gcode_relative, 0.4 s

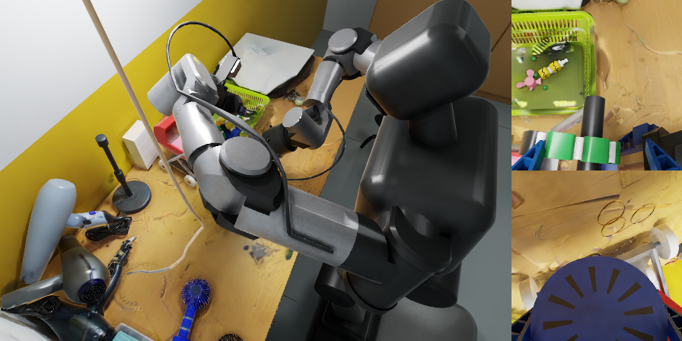R 468 -57 91, 73 17 -66, 12 92 38, 84. L 478 -95 268, 0 -69 -72, -100 1 -1, 69. Camera 118 469 866, 27 -53 -81, -89 -45 0

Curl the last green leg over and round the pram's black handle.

T1 G91 G1 X0.0 Y0.0 Z0.0 A0.0 B0.0 C0.0 S43.2
T2 G91 G1 X5.2 Y-0.2 Z-12.2 A-0.2 B0.1 C-0.5 S69.1
